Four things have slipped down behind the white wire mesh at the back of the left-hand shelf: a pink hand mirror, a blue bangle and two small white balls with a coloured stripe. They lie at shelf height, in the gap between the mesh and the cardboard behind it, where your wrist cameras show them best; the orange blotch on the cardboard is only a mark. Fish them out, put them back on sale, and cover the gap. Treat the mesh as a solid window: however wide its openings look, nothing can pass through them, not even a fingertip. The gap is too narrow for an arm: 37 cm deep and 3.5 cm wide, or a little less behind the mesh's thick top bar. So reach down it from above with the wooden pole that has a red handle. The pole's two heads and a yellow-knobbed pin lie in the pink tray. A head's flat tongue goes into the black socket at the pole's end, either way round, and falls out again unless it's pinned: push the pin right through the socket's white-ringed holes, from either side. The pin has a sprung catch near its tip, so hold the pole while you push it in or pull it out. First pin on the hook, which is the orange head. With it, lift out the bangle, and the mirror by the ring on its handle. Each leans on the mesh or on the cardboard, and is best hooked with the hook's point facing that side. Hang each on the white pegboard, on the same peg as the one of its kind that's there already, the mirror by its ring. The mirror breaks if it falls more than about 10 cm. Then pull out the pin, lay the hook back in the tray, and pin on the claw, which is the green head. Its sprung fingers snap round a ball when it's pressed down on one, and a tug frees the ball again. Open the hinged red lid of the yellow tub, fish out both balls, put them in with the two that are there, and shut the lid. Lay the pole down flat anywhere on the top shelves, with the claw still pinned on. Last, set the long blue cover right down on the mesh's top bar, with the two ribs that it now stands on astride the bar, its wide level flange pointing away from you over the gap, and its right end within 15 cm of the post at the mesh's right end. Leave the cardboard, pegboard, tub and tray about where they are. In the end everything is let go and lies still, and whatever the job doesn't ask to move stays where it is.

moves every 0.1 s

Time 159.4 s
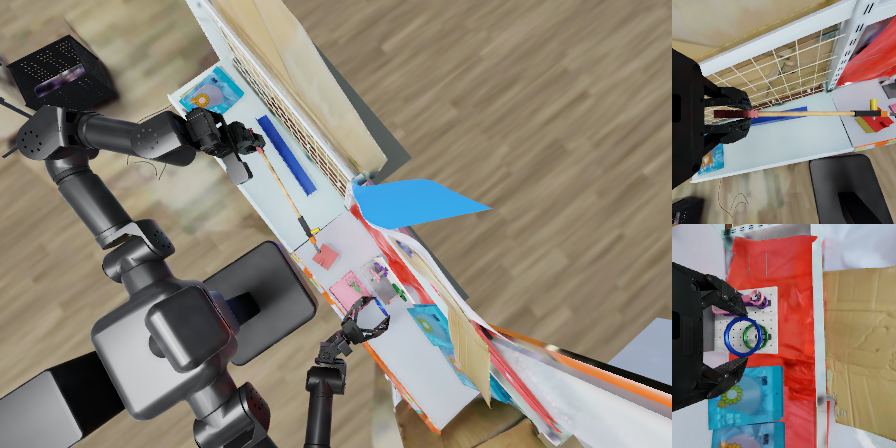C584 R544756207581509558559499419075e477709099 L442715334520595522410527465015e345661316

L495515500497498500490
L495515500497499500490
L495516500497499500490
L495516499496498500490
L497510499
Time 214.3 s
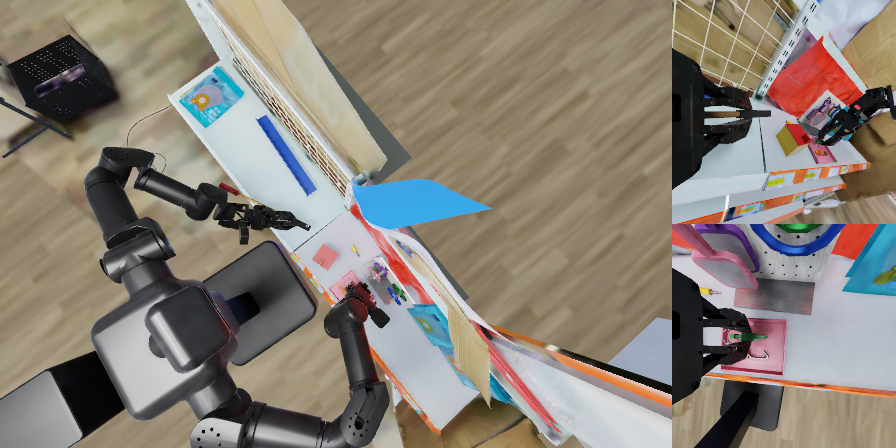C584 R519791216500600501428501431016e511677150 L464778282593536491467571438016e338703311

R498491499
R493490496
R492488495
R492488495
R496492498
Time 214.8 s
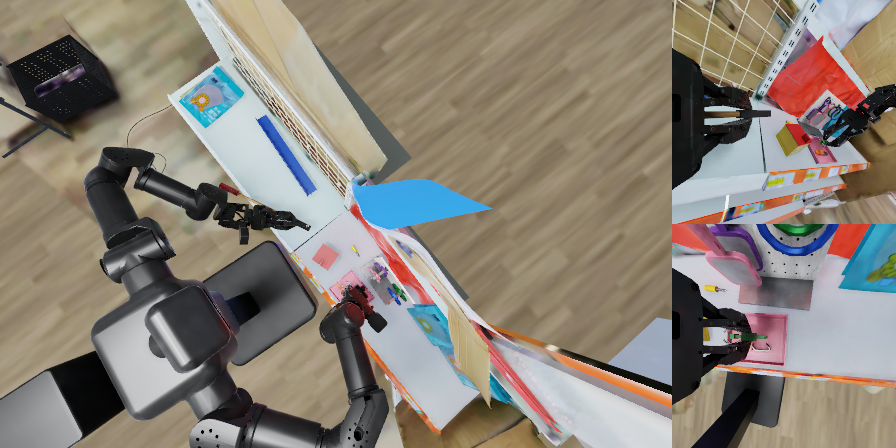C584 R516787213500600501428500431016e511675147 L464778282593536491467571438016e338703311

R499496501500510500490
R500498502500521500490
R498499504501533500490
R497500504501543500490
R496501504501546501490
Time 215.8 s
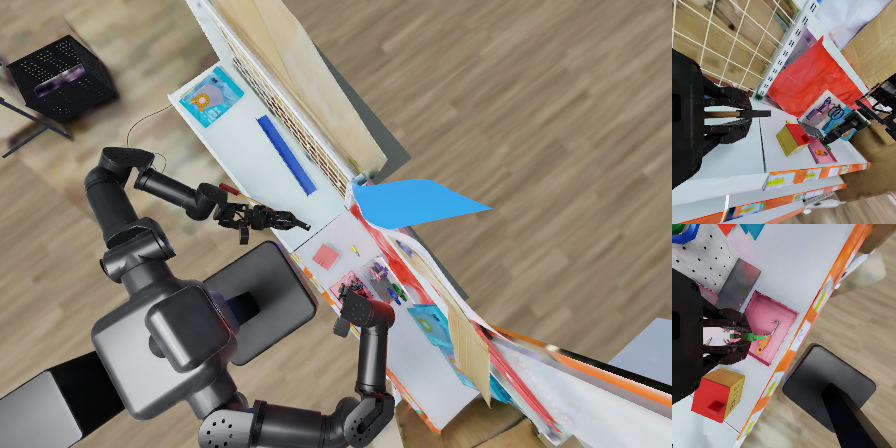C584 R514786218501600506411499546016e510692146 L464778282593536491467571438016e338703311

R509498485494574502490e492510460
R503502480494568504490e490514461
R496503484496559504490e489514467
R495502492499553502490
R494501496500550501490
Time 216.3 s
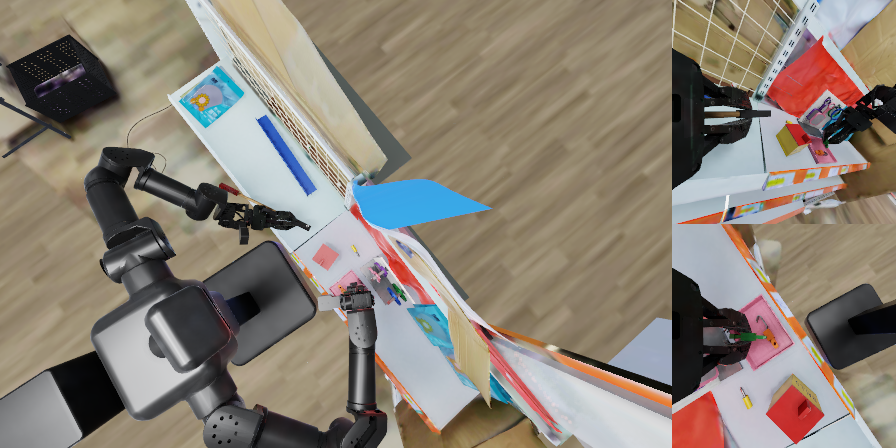C584 R518786214502600499498501600016e506697133 L464778282593536491467571438016e338703311

R493501497500549501490
R493501499500538501490
R493500501500528502490e496516503
R492497508503513501490e497512502
R491496513505502499490
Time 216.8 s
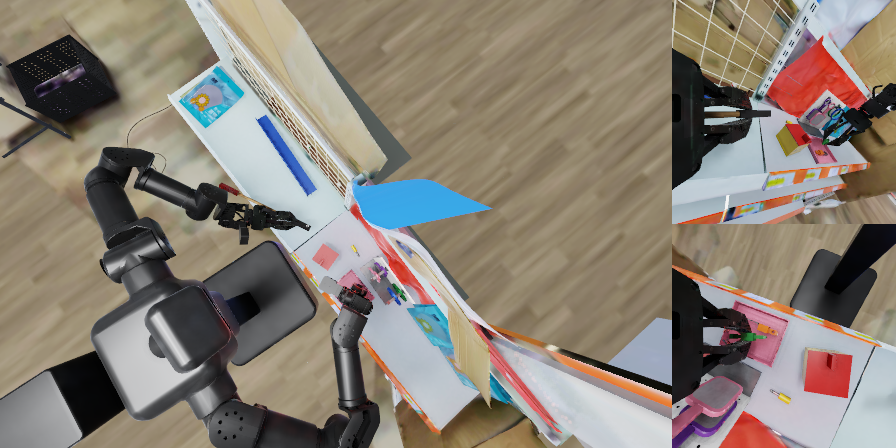C584 R516786214501600501548499588016e504702132 L464778282593536491467571438016e338703311

R492495514505499498490
R493493514505500498490
R493493514505500498490
R493493515505499498490
R493493515505499498490
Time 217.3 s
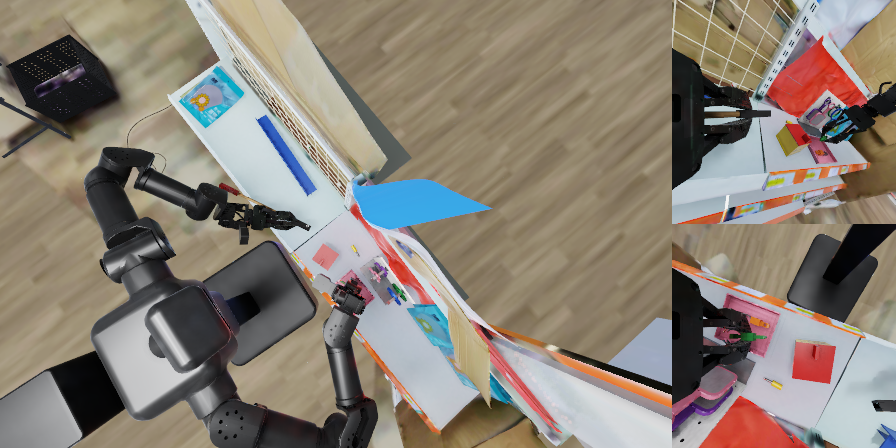C584 R513783220505599509547490588016e504703132 L464778282593536491467571438016e338703311

R494493513504499498490
R494494513504499498490
R494494514505500498490
R492494515505500498490
R492493515505499497490
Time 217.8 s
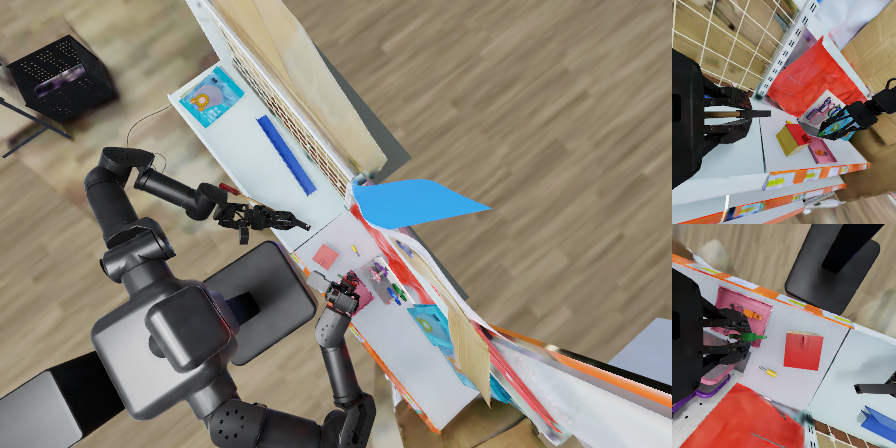C584 R511780226510598516547481586016e504705133 L464778282593536491467571438016e338703311

R492493515505499498490
R492495514505499498490
R493494514505499498490
R492495512504499499490
R493496512504500498490
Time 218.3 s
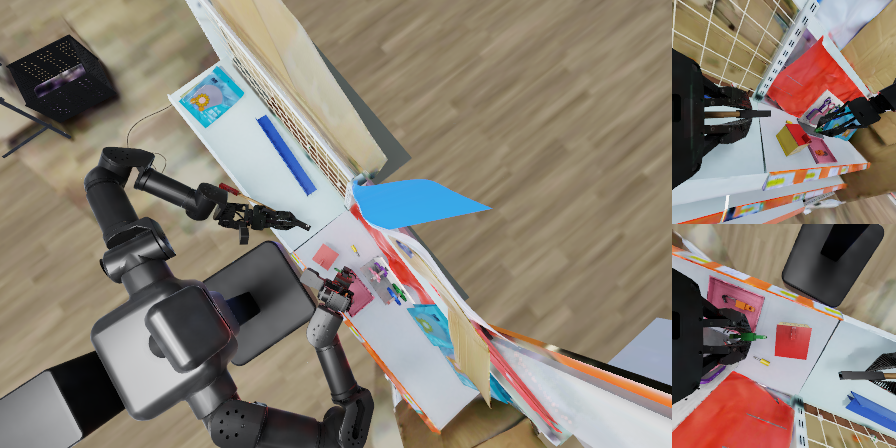C584 R508778232513596523545473585016e503706135 L464778282593536491467571438016e338703311

R493496514505500498490
R490497515505499498490
R492497514505499498490e496511505
R491498514505499498490e496511505
R490498514505499498490
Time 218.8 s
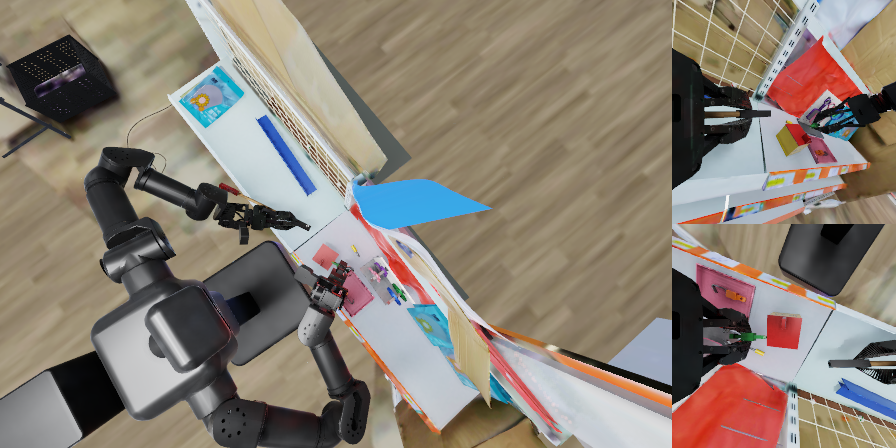C584 R506776239518593532543463582016e502710138 L464778282593536491467571438016e338703311

R490497515505499498490
R493498510503499499490
R493499510503499499490
R493499513505500498490
R491501515505500498490
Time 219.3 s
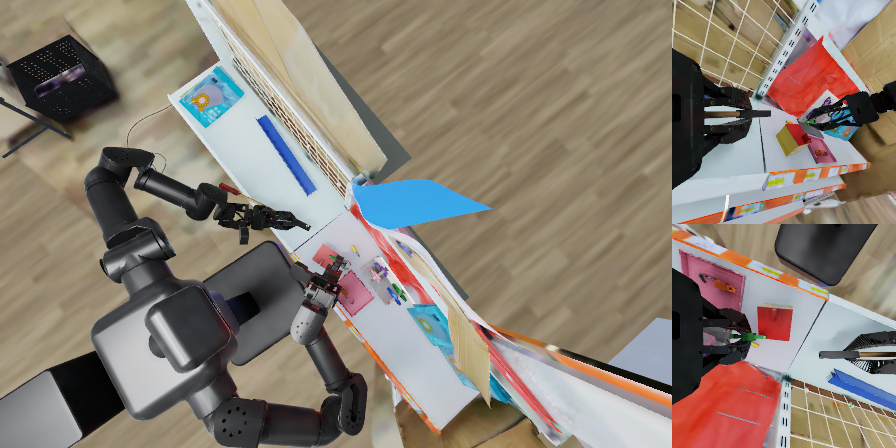C584 R503775245522589539542455579016e502713140 L464778282593536491467571438016e338703311

R490502515505499498490
R491501515505499498490
R491501513504499498490
R491501514505499498490
R494501509503500499490
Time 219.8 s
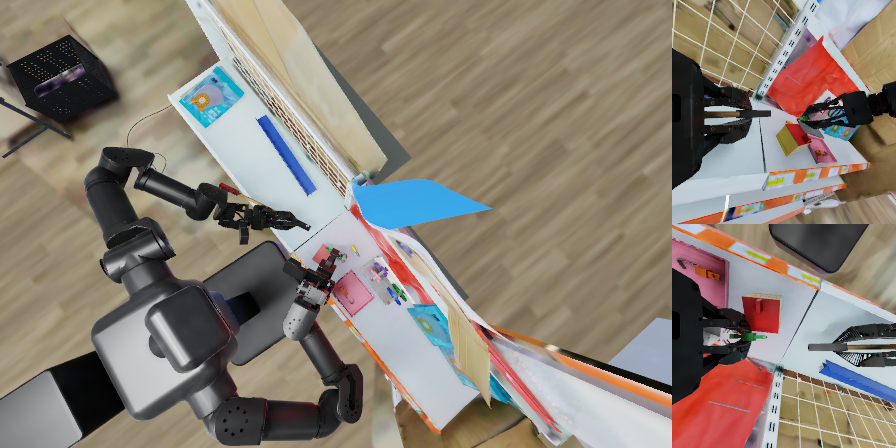C584 R500775252525585547539447575016e500717144 L464778282593536491467571438016e338703311

R494502508502500499490
R494501513504500498490
R491503515505499498490
R491504514505499498490
R492503513505500498490
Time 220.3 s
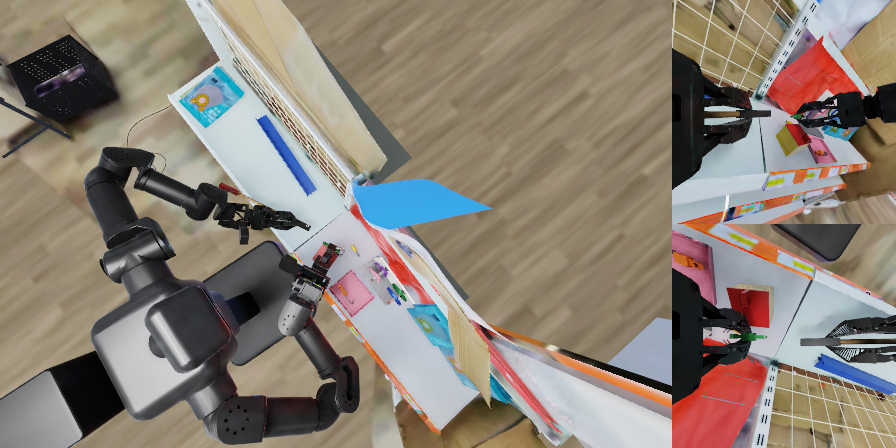C584 R498776258529580553536440571016e498720147 L464778282593536491467571438016e338703311

R492503513504500499490
R492503512504499499490
R494502510503499498490
R493502508502500499490
R492501508e494509506
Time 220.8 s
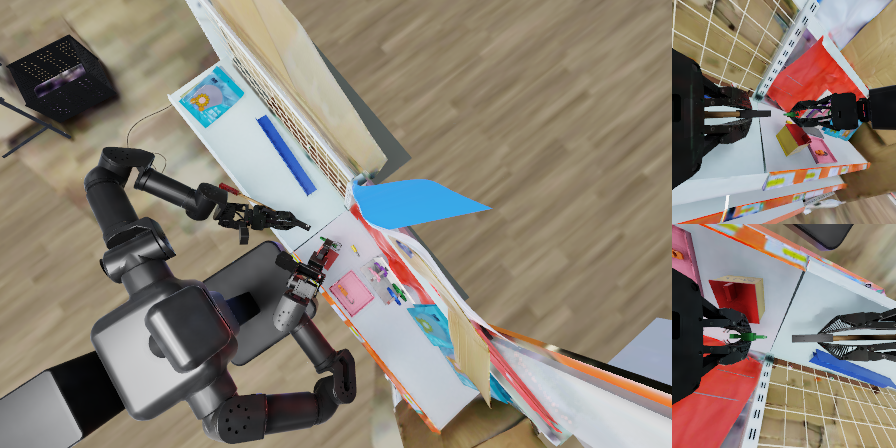C584 R495777262531576557534435568016e497723150 L464778282593536491467571438016e338703311

R491500508502500500490
R492501507
R494500506502499499490
R494500506
R494501505
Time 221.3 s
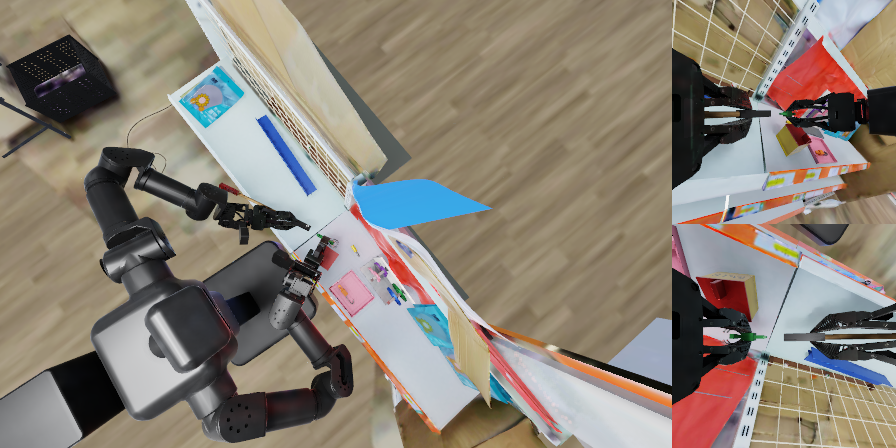C584 R492777265532574559533433566016e495726152 L464778282593536491467571438016e338703311

R495500505501500500490
R496500505
R495501505501500500490
R495500505
R495500504502500500490
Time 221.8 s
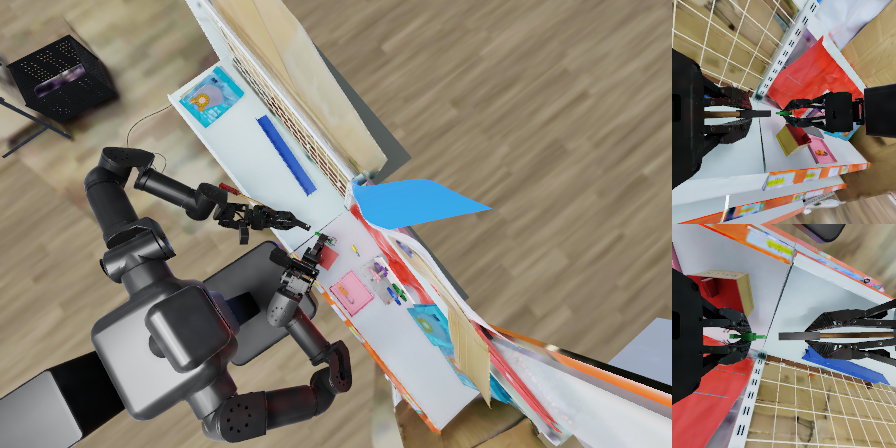C584 R490777268532573560533432565016e493727155 L464778282593536491467571438016e338703311

R496500504
R495501504
R495500505501500499490
R495500505
R495500504
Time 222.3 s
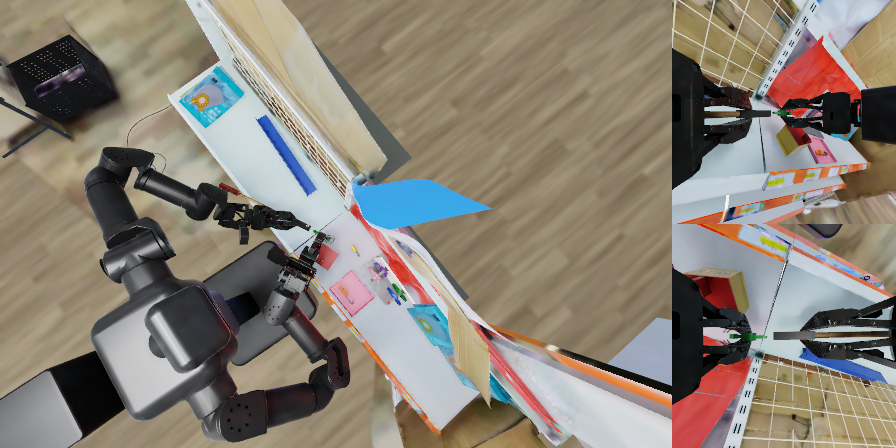C584 R488778269533572561533430564016e492729157 L464778282593536491467571438016e338703311

R497499504
R498499502
hold
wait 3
R498499502501498499490
R496500503501497499490
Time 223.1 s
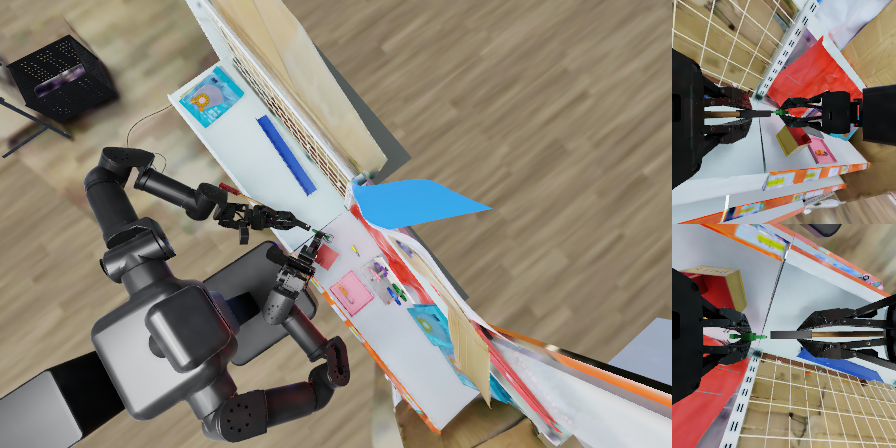C584 R487777271532571563531430564016e492729157 L464778282593536491467571438016e338703311

R496502503500497500490
R497502501
R499501501
R498501502500499499490
R495501503
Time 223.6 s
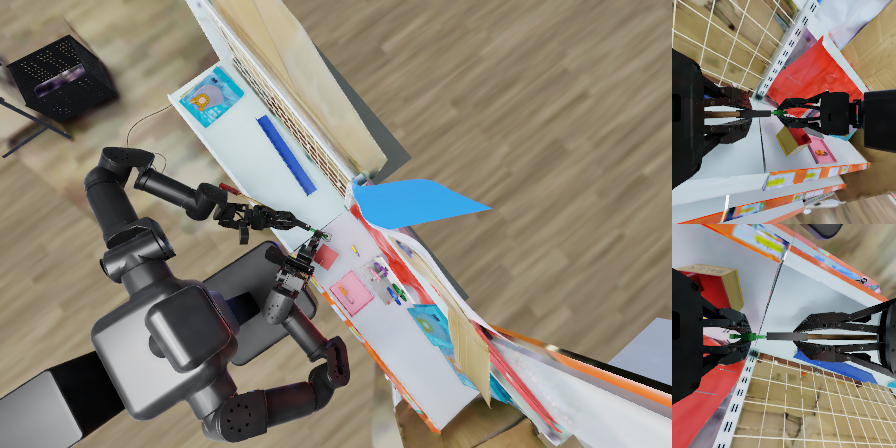C584 R486778272531571563529430565016e492729157 L464778282593536491467571438016e338703311

R496500502
R497500502
R496500502
R494500503
R495500503
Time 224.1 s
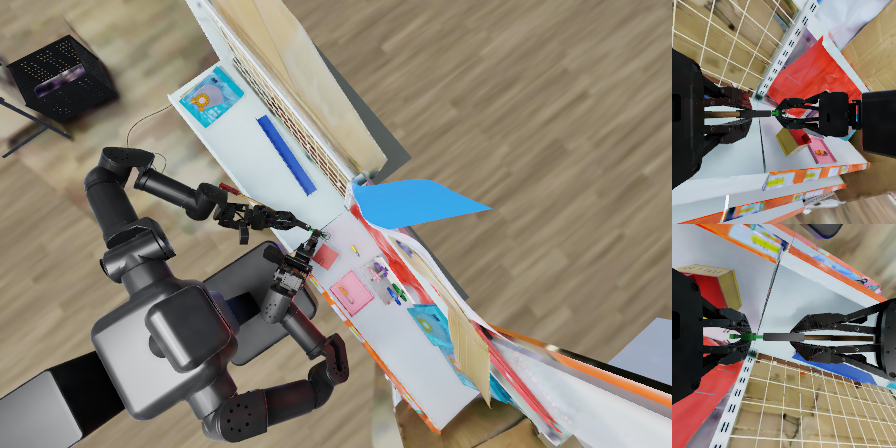C584 R484778272531571563529430565016e492729159 L464778282593536491467571438016e338703311

R494499503
R495499503
R494500504
R496500503
R496499502
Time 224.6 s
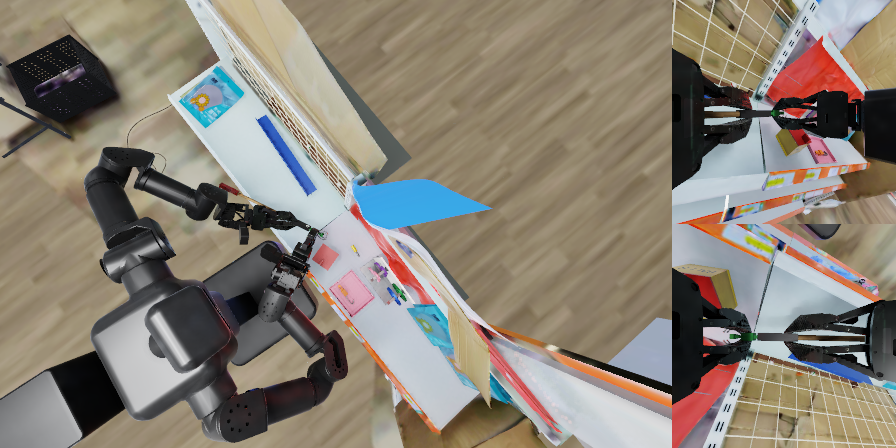C584 R482778273531571563529430565016e491730161 L464778282593536491467571438016e338703311

R496499502
R494500504
R495500503
R496499502
R496499503
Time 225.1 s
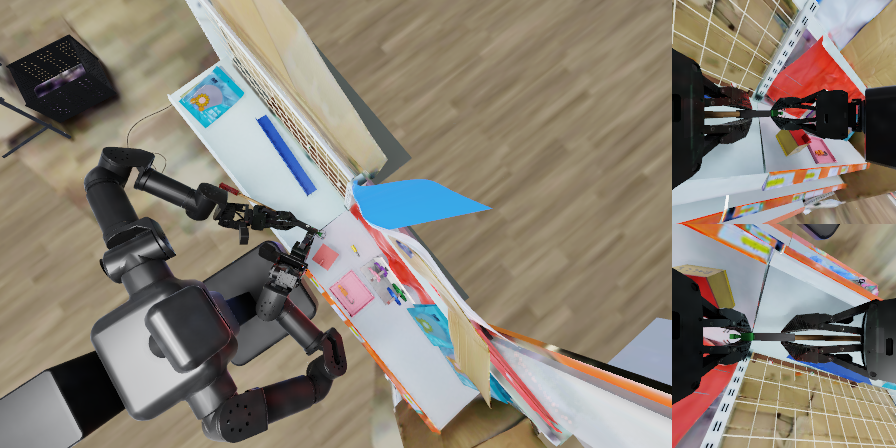C584 R480778274531571563529430565015e490730163 L464778282593536491467571438016e338703311

R494500504
R496499503e494506501
R496499502e495505499
R500500500500500500490
hold
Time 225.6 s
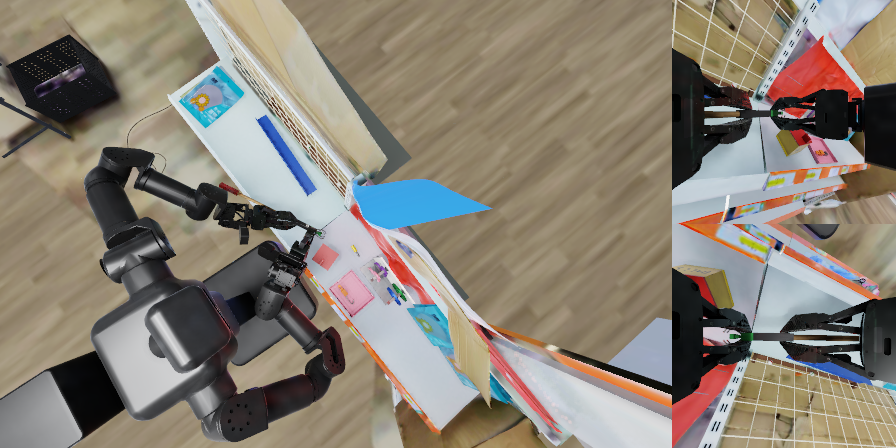C584 R480778275532571563529430565015e489732163 L464778282593536491467571438016e338703311

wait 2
R500500500500500500515
R500500500500500500515
R500500500500500500513
R499500500500500500506
hold
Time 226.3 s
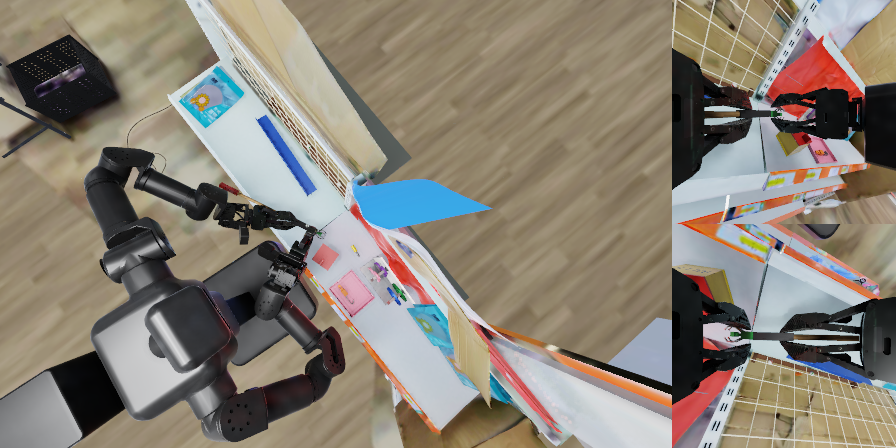C584 R480778275532571563529430565029e489732163 L464778282593536491467571438016e338703311

hold
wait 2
R500493492
R500486484
R512486479
R523490477
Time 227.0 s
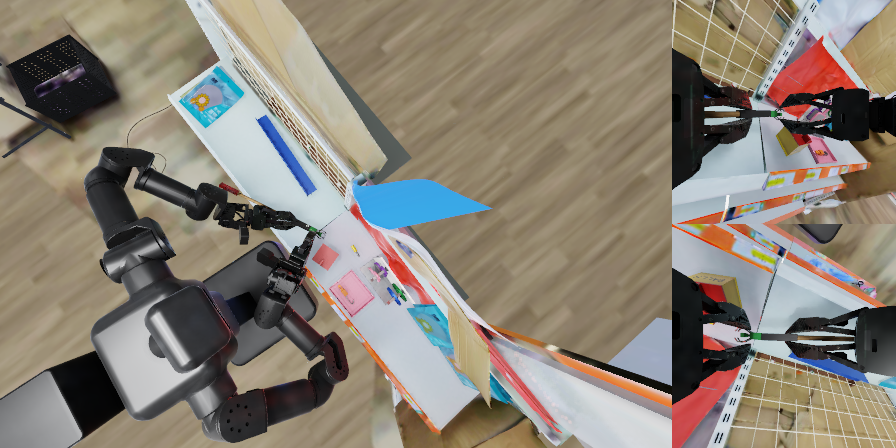C584 R480774270531571563528430565029e492729160 L464778282593536491467571438016e338703311

R524493480e507493469
R522496488496505504500e503496490
R521501492492510508500
R524497498492511509500
R522496500491510509500
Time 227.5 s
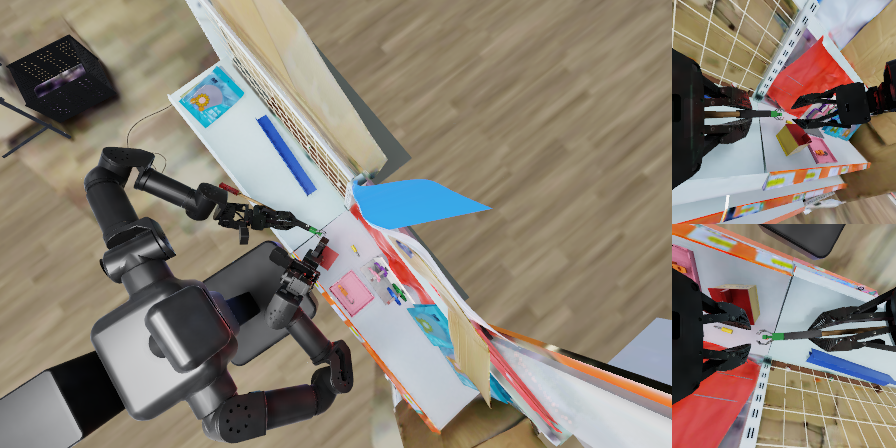C584 R492774262529582550544443569029e495726157 L464778282593536491467571438016e338703311

R524495500491511508500
R523496500492511508500e502495519
R523499500492511509500e500497516
R522504499492511509500
R522508498491511509500
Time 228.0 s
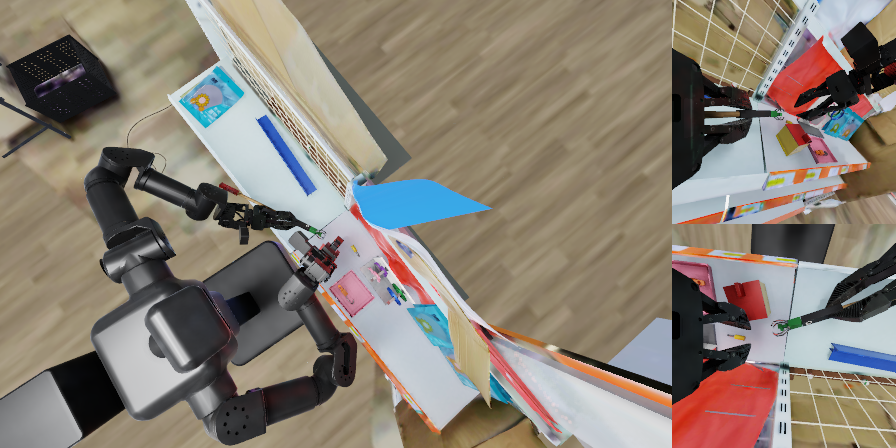C584 R502775260522593530565464566029e496723166 L464778282593536491467571438016e338703311

R522510498491511509500
R523513499491511509500
R522517498491511509500
R520517498492510508500
R516515499493508507500
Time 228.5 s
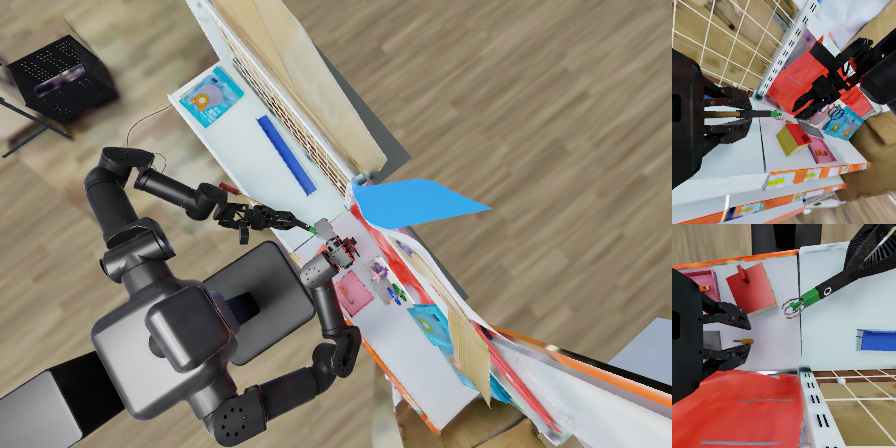C584 R512783258510599511581486557029e496720175 L464778282593536491467571438016e338703311

R513512499494507506500
R508506500497504503500
R507504500498503502500e503491508
R506506499497503503500e503490509
R510504499497504502500
